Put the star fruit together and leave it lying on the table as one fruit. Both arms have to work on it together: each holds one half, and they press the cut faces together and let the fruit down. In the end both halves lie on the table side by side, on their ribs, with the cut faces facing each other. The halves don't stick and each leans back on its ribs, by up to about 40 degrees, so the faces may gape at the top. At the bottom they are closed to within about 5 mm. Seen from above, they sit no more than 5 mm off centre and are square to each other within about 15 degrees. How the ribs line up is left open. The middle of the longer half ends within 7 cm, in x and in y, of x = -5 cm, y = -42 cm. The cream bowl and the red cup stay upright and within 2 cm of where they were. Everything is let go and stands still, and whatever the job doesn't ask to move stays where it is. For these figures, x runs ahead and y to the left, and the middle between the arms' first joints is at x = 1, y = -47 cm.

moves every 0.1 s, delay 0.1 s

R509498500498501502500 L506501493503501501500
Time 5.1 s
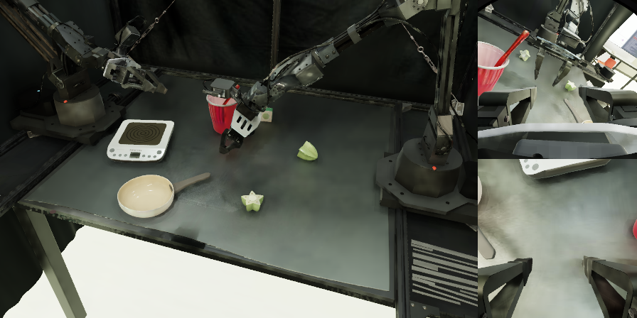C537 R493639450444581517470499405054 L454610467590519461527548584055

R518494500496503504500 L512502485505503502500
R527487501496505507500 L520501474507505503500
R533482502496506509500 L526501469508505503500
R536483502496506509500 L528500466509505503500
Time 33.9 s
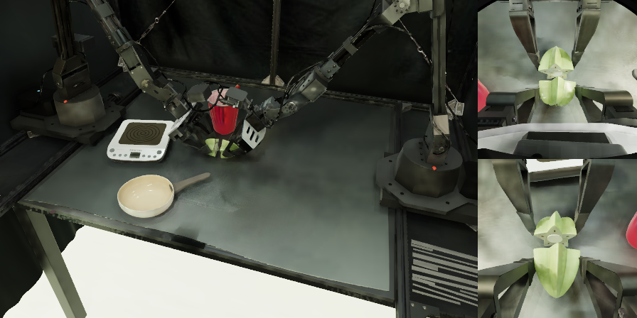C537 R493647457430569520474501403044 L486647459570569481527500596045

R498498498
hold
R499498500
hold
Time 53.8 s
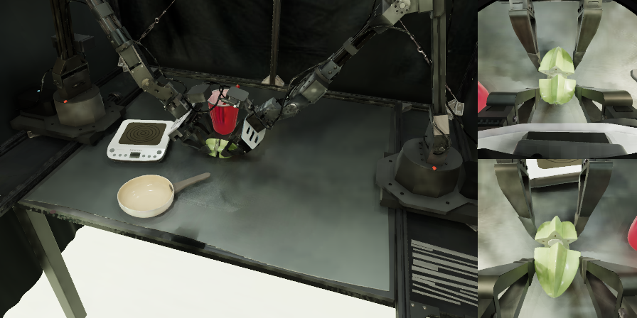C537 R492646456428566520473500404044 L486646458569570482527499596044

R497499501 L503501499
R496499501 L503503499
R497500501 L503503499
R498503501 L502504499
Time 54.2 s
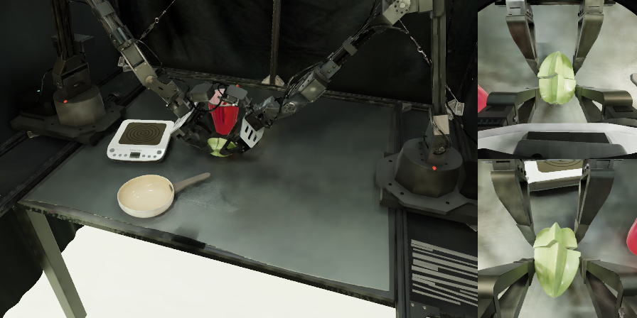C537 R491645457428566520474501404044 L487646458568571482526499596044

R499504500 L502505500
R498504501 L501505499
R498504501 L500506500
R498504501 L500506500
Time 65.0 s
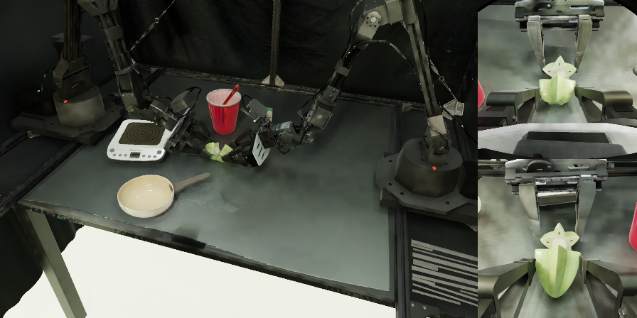C537 R492649455412540525472499404044 L486649458587543477526499597044

R500500501500500500511 L500501501500500500512
R500500501500500500507 L500501501500500500508
L502499504
L502498505
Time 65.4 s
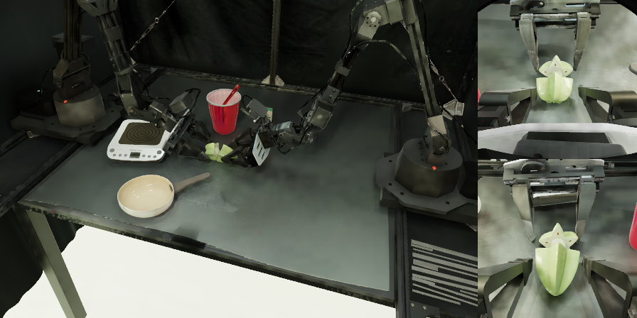C537 R492649455412540525472499404054 L485650457587544476528499596054

L502498505
R501499500 L500498503
R502498499 L499497504
R506495499 L494494504
R510492497 L492490504
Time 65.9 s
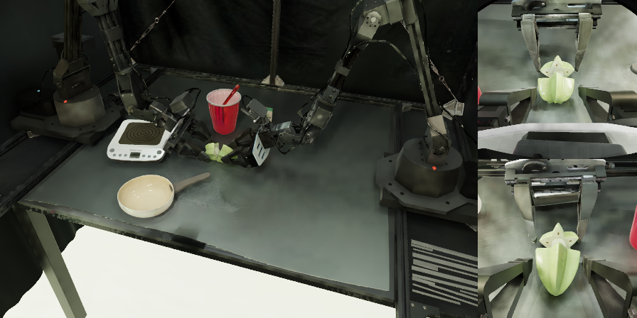C537 R493649455412540525473500404054 L485650458587544476527499596054

R514485496 L487484504
R516480496 L485481504
R517472496 L483473503
R518467495 L482468502
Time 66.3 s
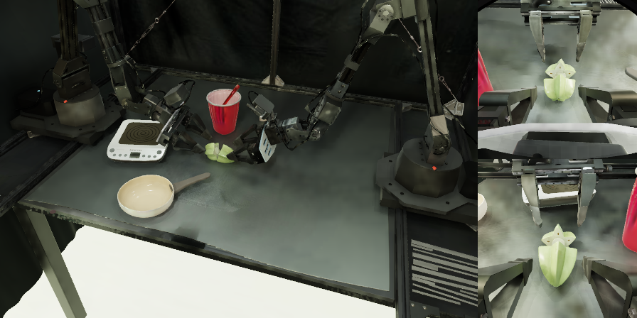C537 R497644454412540525473500404054 L482644460587543477526500597054

R516463496 L484465502
R514462496 L486464502
R510470497 L490472501
R507481498 L493482499
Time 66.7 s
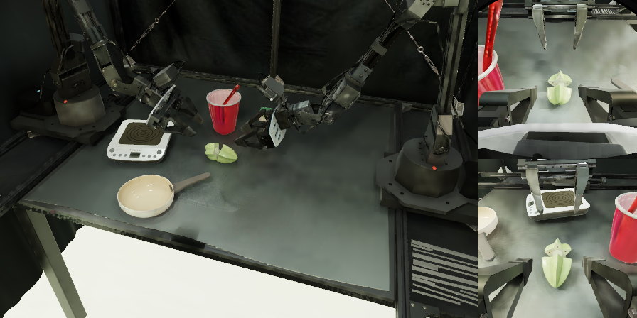C537 R502632453412539525473500404054 L477632461587543477526499597054

R504492499 L495493499
R503497499 L497498498
R502499499 L498500498
L498500498
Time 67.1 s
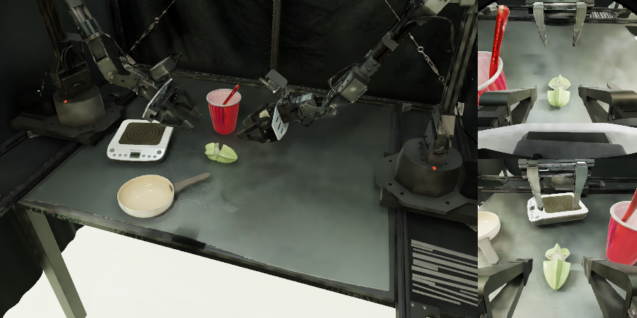C537 R503629453412540525472500404054 L476629461587543477526500597054

L498500498
L499500498
L499500498
L499500498
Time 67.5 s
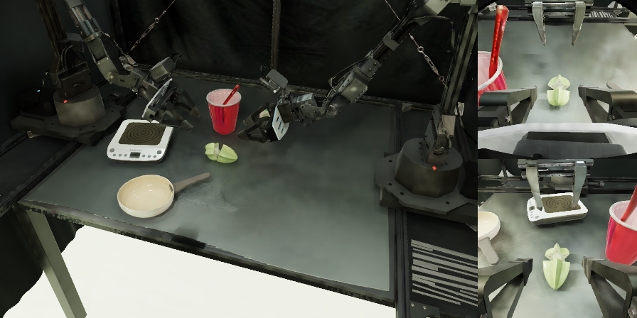C537 R503629453412540525472500404054 L475629461587543477526500597054

hold
hold
hold
hold
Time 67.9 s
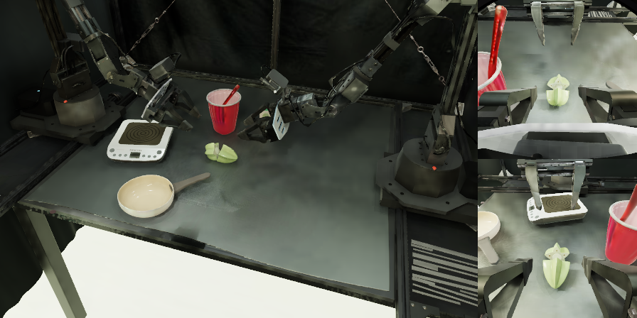C537 R503629453412540525472500404054 L475629461587543476527499596054

hold
hold
hold
hold
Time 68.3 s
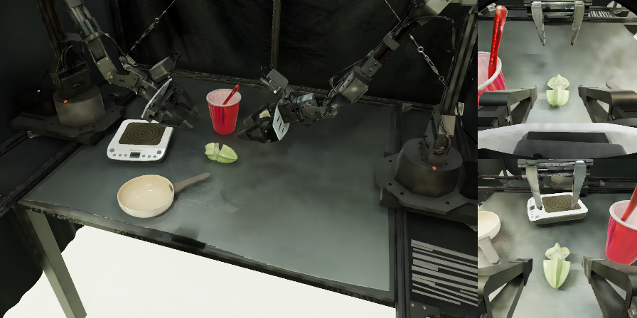C537 R503629453412540525472500404054 L475629461587543476526499596054

hold
hold
hold
hold
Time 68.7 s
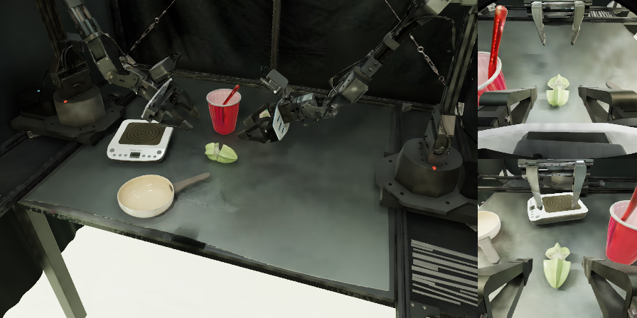C537 R503629453412540525472500404054 L475629461587543476526499596054

done
